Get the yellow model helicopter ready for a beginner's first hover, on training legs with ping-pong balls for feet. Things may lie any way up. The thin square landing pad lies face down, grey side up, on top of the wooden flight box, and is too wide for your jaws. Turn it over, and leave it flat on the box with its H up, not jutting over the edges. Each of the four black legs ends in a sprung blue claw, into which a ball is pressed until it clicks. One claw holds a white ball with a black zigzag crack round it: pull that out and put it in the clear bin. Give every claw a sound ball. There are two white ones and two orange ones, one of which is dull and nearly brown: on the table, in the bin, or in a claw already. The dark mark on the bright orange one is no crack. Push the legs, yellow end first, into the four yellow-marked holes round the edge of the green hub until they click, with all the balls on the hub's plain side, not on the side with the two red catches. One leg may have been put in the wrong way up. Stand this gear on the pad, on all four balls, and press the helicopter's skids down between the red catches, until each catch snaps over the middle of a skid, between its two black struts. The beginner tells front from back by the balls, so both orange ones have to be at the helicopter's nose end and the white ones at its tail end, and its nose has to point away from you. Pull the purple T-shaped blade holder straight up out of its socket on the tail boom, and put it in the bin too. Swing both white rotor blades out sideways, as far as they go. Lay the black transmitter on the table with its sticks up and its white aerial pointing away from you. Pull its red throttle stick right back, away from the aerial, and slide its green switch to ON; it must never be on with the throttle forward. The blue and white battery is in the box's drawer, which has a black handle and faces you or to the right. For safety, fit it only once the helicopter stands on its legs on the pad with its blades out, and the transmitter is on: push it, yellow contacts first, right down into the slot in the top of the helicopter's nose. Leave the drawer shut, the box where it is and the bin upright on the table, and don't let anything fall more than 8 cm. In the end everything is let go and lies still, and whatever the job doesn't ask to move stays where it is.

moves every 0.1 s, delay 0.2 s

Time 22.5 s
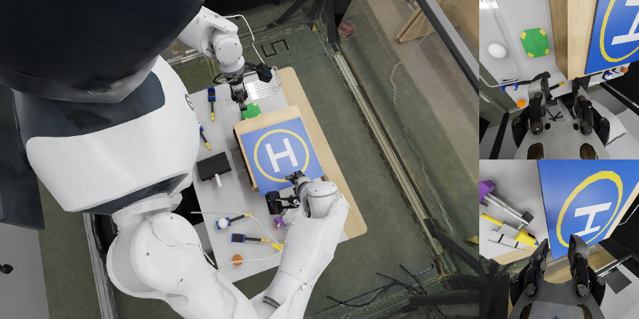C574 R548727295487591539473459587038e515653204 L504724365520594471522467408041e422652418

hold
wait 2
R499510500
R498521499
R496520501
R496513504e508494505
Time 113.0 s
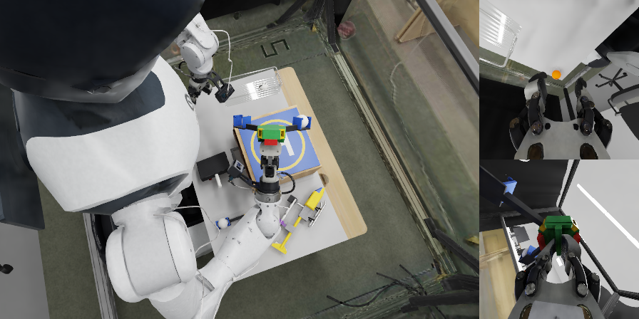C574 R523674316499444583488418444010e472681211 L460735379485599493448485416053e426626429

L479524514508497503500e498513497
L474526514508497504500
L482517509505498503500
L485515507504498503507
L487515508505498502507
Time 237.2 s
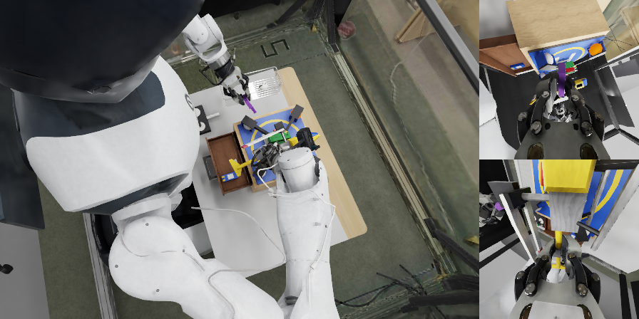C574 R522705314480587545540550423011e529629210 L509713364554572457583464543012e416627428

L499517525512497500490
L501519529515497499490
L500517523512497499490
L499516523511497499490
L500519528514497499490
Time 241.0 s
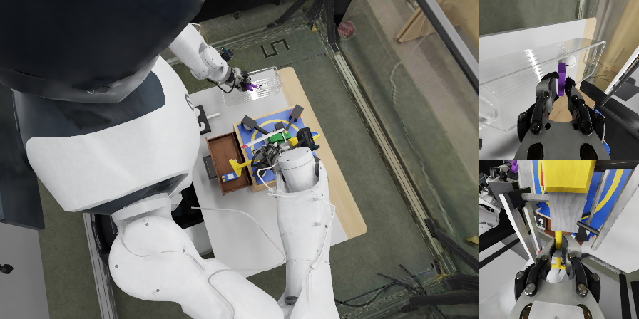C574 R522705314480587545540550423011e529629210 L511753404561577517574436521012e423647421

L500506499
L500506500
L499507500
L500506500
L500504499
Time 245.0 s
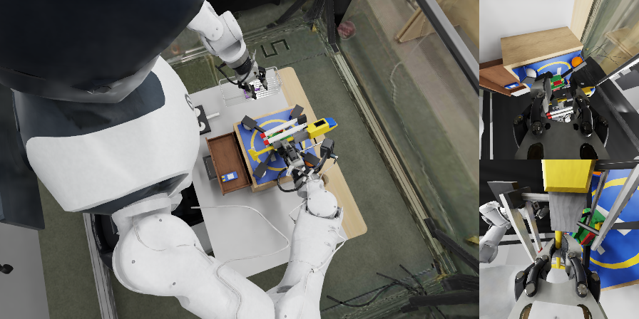C574 R536706325468530590528594479011e523646211 L522707367549584475585461535035e426636426

L516480487495501500500
L518478482493501502500
L522472478492502501500
L516480487494501500500
L516481487494501500507
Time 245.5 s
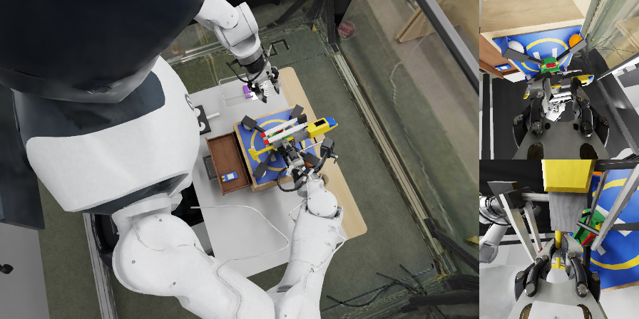C574 R536706326468530590528594479011e523647211 L530696358545582464587469537035e435639425

L517478481493502502507
L520474479493502501500
L516480486495501500500
L513484489495501501500
L512485489495501501500
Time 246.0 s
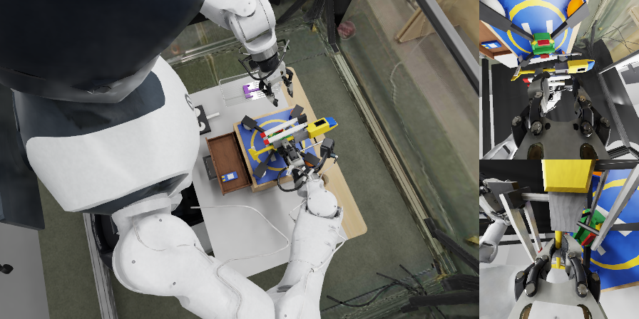C574 R536706326468530590528594479011e523647211 L537687350542578454589475538042e444640423

L512485490496501500500
L509488492497501500500
L508490493497501500500
L506492494
L506493495498500500500
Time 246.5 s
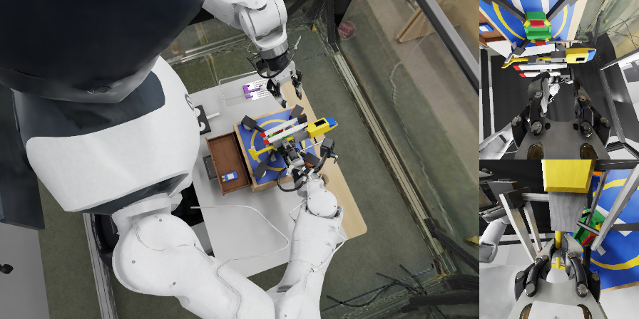C574 R536706326468530590528594479011e523647211 L541681345539576448590480537042e449641421

L505493496
L505493496498500500500
L505492495
L505494496499500500500
L503496498
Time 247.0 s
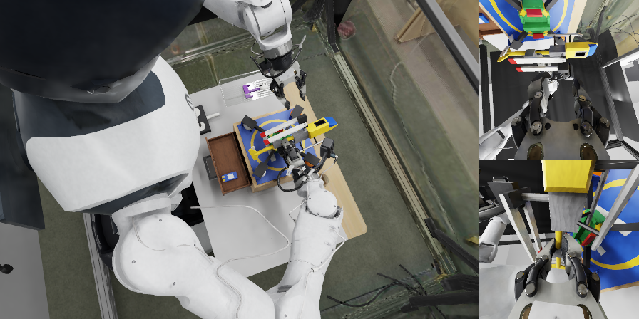C574 R536706326468530590528594479011e523647211 L543679343538575445591481538042e451641420

L502497500
L502498500
L502498500
L501498500
L501498500
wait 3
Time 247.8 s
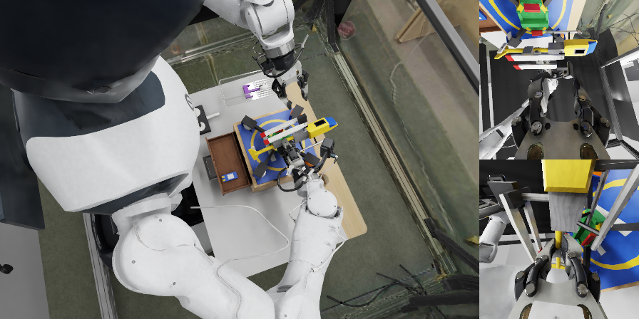C574 R536706326468530590528594479011e523647211 L544678343538574445591481538042e453641419

hold
L505508494499500501500
L509515490
L506515491
L504513493
L504512493
L503512493
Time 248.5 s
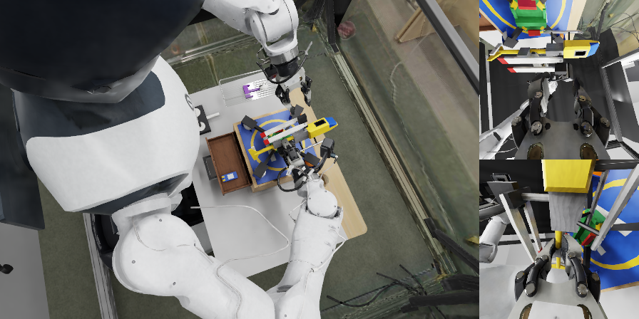C574 R536706326468530590528594479011e523647211 L547682339538574445591482538042e456643417

L501508496
L501507497
L501508496
L501509495
L501508495
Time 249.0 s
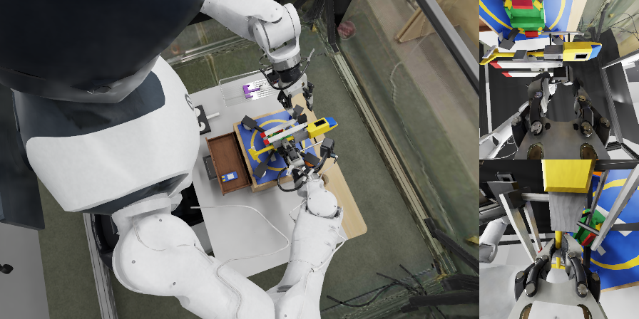C574 R536706326468530590528594479011e523647211 L549685337538574445591482538042e457645415

L502508496
L501507497
L499505498500499501460
L499503499500499501460
L499503500500500501472
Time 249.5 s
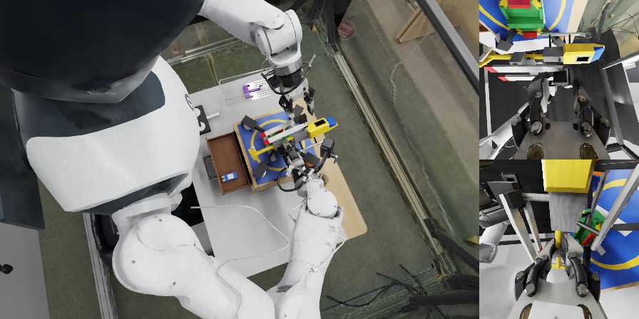C574 R536706326468529590527594479011e523647211 L550687335538574445591482539028e459646414

L499502500500500500475
L499502500500500500475
L499502500500500500475
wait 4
R499499500500500500522
R499499500500500500522
R500500500500500500517
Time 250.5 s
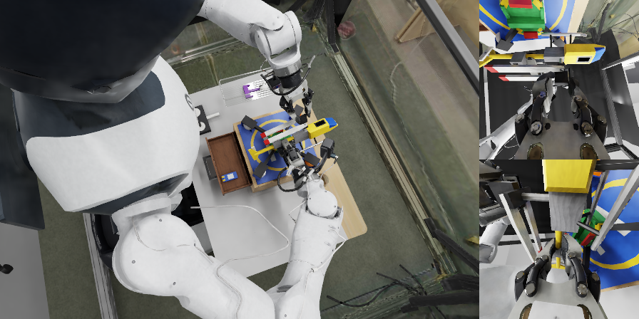C574 R536706326468530590528594479015e523647211 L549688335538574444591483539026e458646413

R503502499 L501498501
R502502499 L501498501
L501498500
L501498500
R505496487 L497493497504502504490
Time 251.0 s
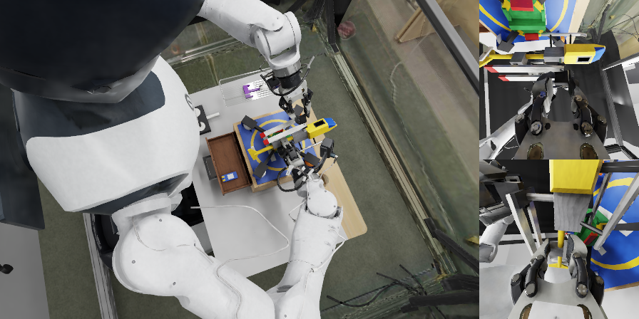C574 R536706326467530590528594479032e523646210 L549688335538574445591483539026e460646413

R510492473 L493489495507504508490
R513491472 L495487492506504506490
R502489473501497496500 L491492492509504507490
R492485471502492492500 L485496489511505509490
R495490480501494494500 L490496489507504505490
R490491486502492493500 L491500492508503505490
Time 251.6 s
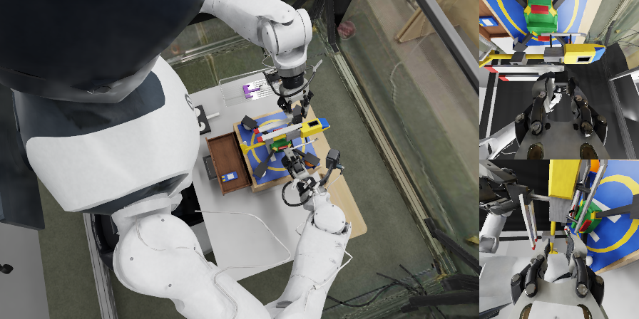C574 R537700311464530588534592482032e520642203 L543684332521587455595492530026e468640410

R479490485503487490500 L485503493512504508490
R476492484504486488500 L486502493513506508490
R476494486504486488500e492499490 L490503499514505508490e524473488
R476497487503486488506e492501492 L496503501508503504490e515473495
R476498489504487489506 L501500502504501500490
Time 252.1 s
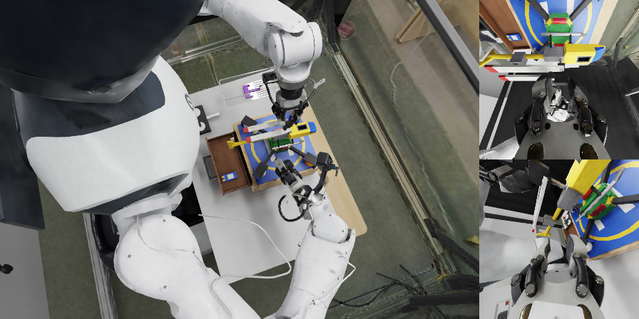C574 R527697305451534581552585496032e518639198 L537686330506596471597500523026e476636405

R475501490504486489500 L501501502
R475503491504486489500
R476504493504486489500 Le502488502
R477506493503486488500 Le502486503
R478507495503486488500 L501500503
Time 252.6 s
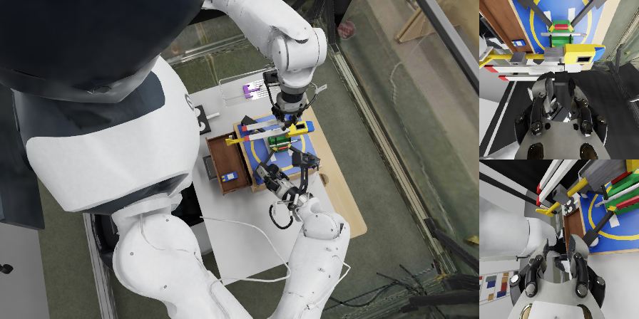C574 R515698299440540569568571518037e516639196 L537686329506596474597500522026e479630405

R478507496504486489500
R478508497504486489500e497509501
R478509497504486489500e496510501
R479510498504486489500 Le501489502
R481510499504486489500 Le501489502
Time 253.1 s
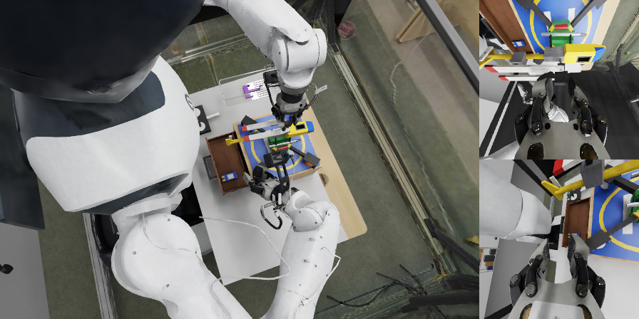C574 R505703296434551555575553540037e515641197 L537686330506597475597500522026e480627405

R482510500504485489505 L500499502
R482511500504485489505
R483511501504486489500
R484512501504486489500
R487512500504485489500e517485512
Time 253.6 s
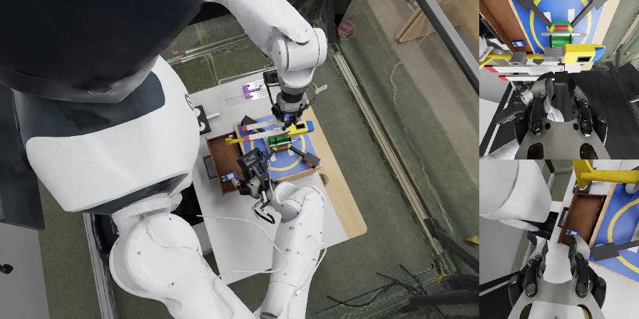C574 R497710296434562542571534562041e517644200 L537686330506597475597500523026e480625405

R489512499503485489500e515489513
R491513500503485488500
R490513501504485488500
R490513501504485489500
R491513502503485489500
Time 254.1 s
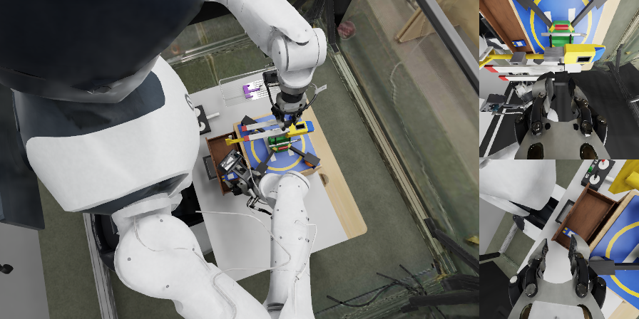C574 R493717296440574530557514581041e522641205 L537686330506597475597500522026e480624405

R494513502503485489500
R494513502504485489500
R496513502503486489506
R496513503503486489506e511495517 Le500495501
R498513503504485488500e513492519 Le500495501
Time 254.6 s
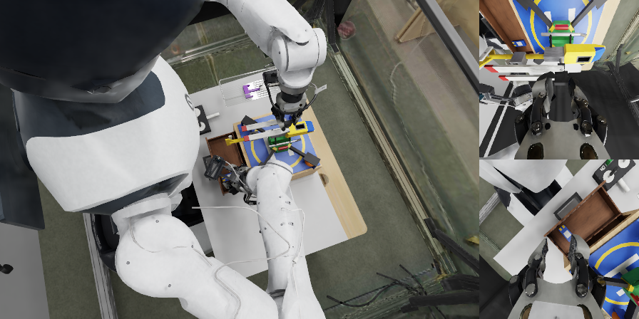C574 R491724297450584520536499593043e526642212 L537686330506597475597500522026e480624405

R500513502503485488500
R501512502503486490500
R501510502503488492500
R500508501502491493500e511487517
R499504501500495496500e512482517
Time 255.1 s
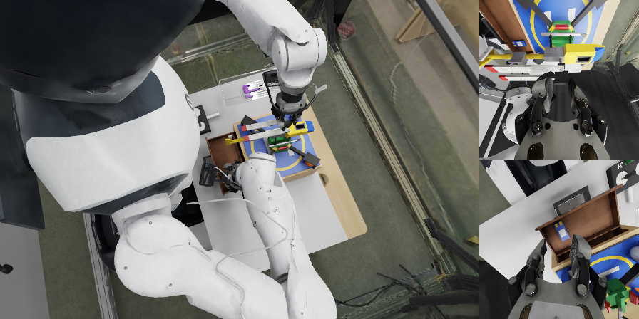C574 R492731299464592515511488599047e530640219 L537686330506597475597500522026e480623406

R502503499500495496500
R504505501501494495500
R501506501501493495500e508488517
R501507501502493494500e509484520
R503505499501494495500
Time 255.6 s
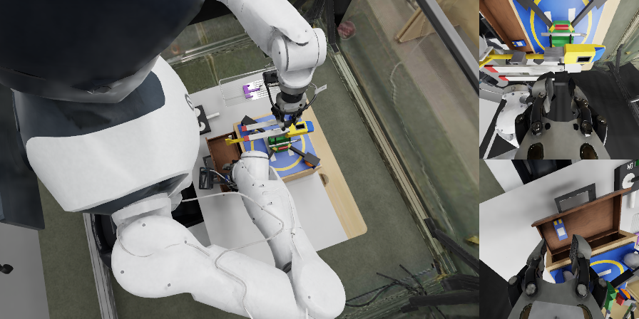C574 R492733300470594515500485599047e533636225 L537686330506597475597500522026e480623406

R501502498499497498500
Re502496504
hold
hold
hold
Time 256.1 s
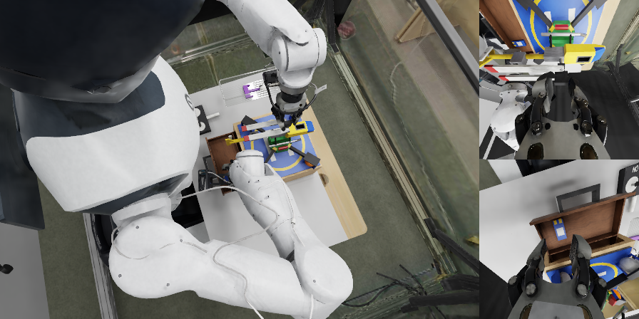C574 R493734300473595513494484599047e535633230 L537686330506597475597500522026e480623406

hold
R497511501500499500500
R495520501
R493516500500498501500
R494513500e503497516
R495513502e503496518
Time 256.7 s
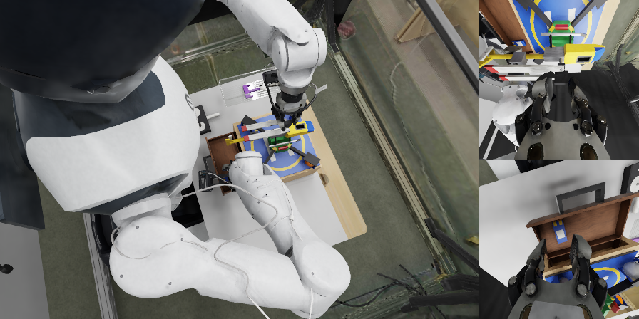C574 R492740301473595513492484598047e535634233 L537686330506597475597500522026e480623406

R498512500
R498507500
R497506500
R497507501
R497508501e501500510
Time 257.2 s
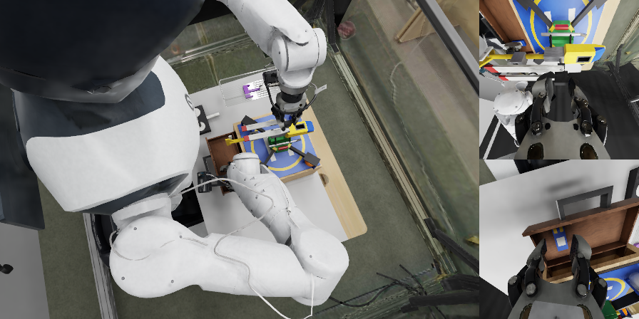C574 R490744301473595513492484598047e536635238 L537686330506597475597500522026e480623406

R497508501e501499511
R499507500
R499505500
R498503500500500500460
R498501500500500500460
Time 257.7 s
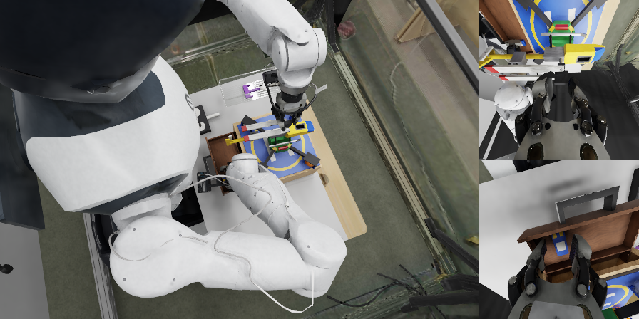C574 R490748302473595513492484598047e536636241 L537686330506597475597500522026e480623406

R499500500500500500467
R500501498499500500476
R500501498499500500477
R500501498499500500477
R500501498
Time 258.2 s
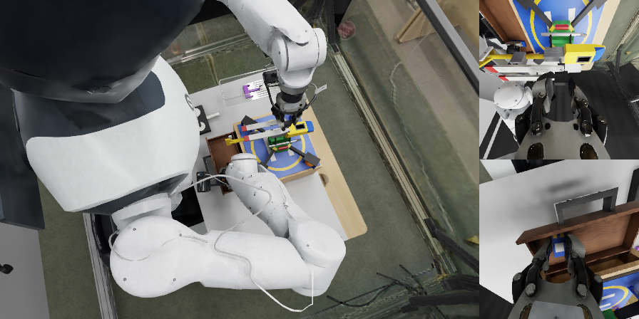C574 R489748302473595513492484598024e536636241 L537686330506597475597500522026e480623406

R500501498
R500501498
R500501498
R500501498
R500501498
R500501498
R500501498
R500501498500500500504
R500501498
R500501498500500500490
R500501498
R500501498499500500504
R500501498499500500514
R500501498500500500510
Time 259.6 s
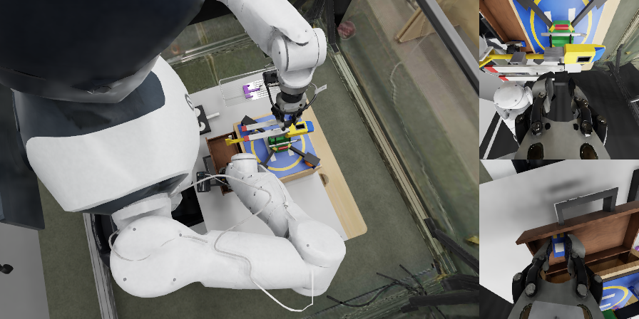C574 R489748302473595513492484598024e536636241 L537686330506597475597500522026e480623406

R500501499500500500506
hold
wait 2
R500501501497497496500
R501503501494493492500
R500502502496495494466
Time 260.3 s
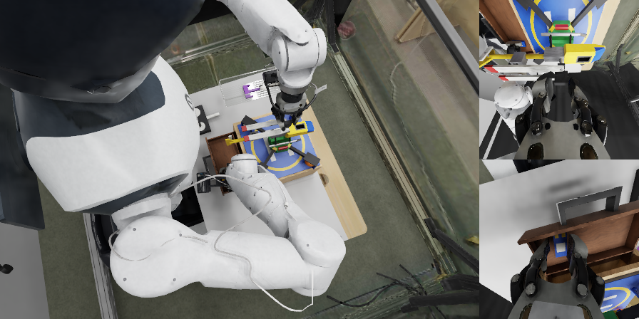C574 R490748301475596511490487599034e536637242 L537686330506597475597500522026e480623406

R499500503500499498466
R500500500500500500476
R500500500500500500476
R501500500500500500476
hold
